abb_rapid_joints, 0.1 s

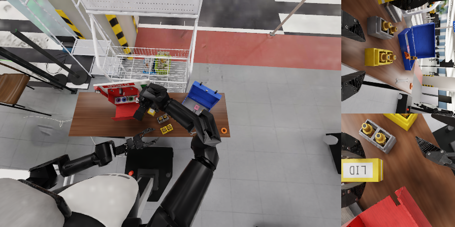R joints -67 -36 84 -87 20 -13 80, 463 -123 113, -1 2 -100, 43 90 2, 45. L joints -8 33 -69 -108 20 10 6, 295 -155 76, 44 -84 -32, -88 -47 0, 61. Camera 240 -253 854, 26 0 -97, 2 -100 0
T_ROB_R: MoveAbsJ [-66.5,-36.4,84.2,-86.9,20.3,-13.3,79.7], vmax, fine, tool0;
T_ROB_R: g_MoveTo 44.6;
T_ROB_L: MoveAbsJ [-8.2,32.8,-69.0,-107.9,20.5,9.7,5.6], vmax, fine, tool0;
T_ROB_L: g_MoveTo 60.9;

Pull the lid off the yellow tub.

T_ROB_R: MoveAbsJ [-66.5,-31.2,86.4,-77.0,23.0,-20.1,75.1], vmax, fine, tool0;
T_ROB_R: g_MoveTo 0.0;
T_ROB_L: MoveAbsJ [-8.2,32.7,-69.0,-107.8,20.5,9.3,5.6], vmax, fine, tool0;
T_ROB_L: g_MoveTo 61.4;
